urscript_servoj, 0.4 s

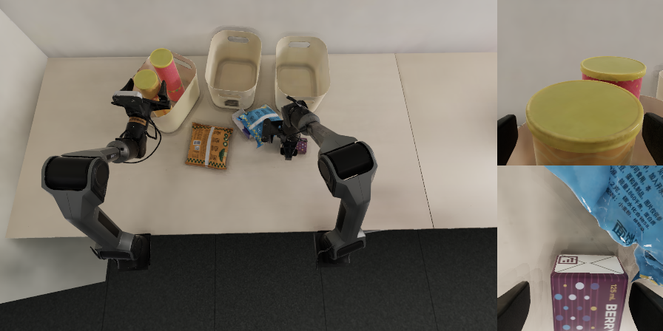R joints 19 116 -71 -2 51 -62, 336 -188 29, -3 -7 -100, 99 -13 -2, 75. L joints -7 110 -42 2 -57 -1, 481 261 185, 99 -7 -9, -7 -100 0, 94. Camera -20 -35 919, 30 -1 -95, -2 -100 1
servoj([0.3394, 2.0202, -1.2316, -0.0392, 0.8913, -1.0816]) # right
rq_move(55) # right
servoj([-0.1198, 1.9146, -0.7322, 0.0265, -1.0033, -0.0224]) # left
rq_move(4) # left

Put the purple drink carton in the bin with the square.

servoj([0.3284, 2.0394, -1.2045, -0.0499, 0.8374, -1.0885]) # right
rq_move(56) # right
servoj([-0.1166, 1.7639, -0.5734, 0.0300, -1.0010, -0.0237]) # left
rq_move(0) # left
